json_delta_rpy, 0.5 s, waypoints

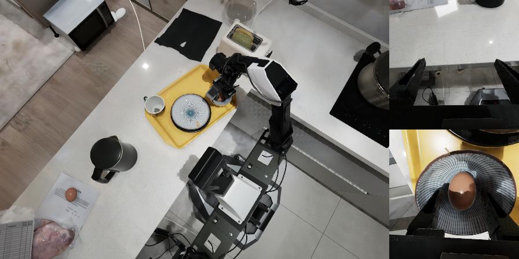R 323 -338 52, 3 19 -98, 97 -23 -1, 53. L 143 332 112, 91 0 -42, -2 -100 -3, 101. Camera 207 29 911, 13 -18 -98, -80 -59 0

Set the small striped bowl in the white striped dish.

{"right": {"position": {"x": -33.7, "y": 6.6, "z": 60.6}, "rotation": {"roll": 1.0, "pitch": -6.5, "yaw": -2.8}, "grip": 0.38}}
